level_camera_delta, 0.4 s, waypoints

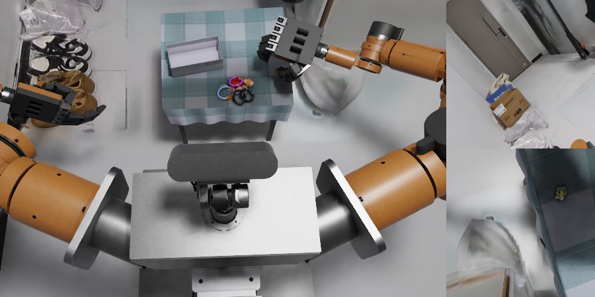R 164 1198 738, -11 99 6, 53 11 -84, 48, tips -95 -74 149, -102 -123 151, -78 -140 150, -37 -90 43, -19 -109 36. L -529 1150 621, -1 39 92, 100 -2 2, 151, tips -94 46 167, -183 207 115, -159 231 111, -37 91 43, -19 109 34. Camera 1279, -1 94 34, 100 1 0

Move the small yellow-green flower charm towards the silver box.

R523526502500500500493t500499499i504505499m504505499 Li500500500m500500500r500500499
